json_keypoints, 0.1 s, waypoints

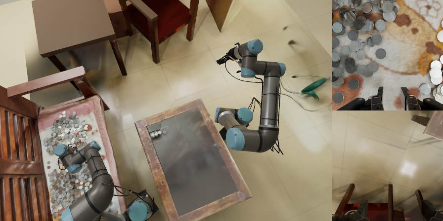R 373 -540 438, 50 -3 -86, 2 100 -3, 87. L 562 609 54, 0 -1 -100, 100 -7 0, 33. Camera 6 259 1505, 28 -24 -93, -64 -76 0
{"right": {"points": [312.9, -536.0, 541.5, 372.0, -593.7, 439.2, 374.1, -486.4, 436.2]}, "left": {"points": [561.5, 610.1, 173.6, 588.1, 607.6, 53.7, 535.5, 611.2, 53.6]}}

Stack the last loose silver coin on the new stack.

{"right": {"points": [312.9, -536.0, 541.5, 372.0, -593.8, 439.2, 374.1, -486.4, 436.2]}, "left": {"points": [543.2, 678.3, 161.0, 570.0, 676.6, 41.1, 517.7, 678.8, 40.9]}}
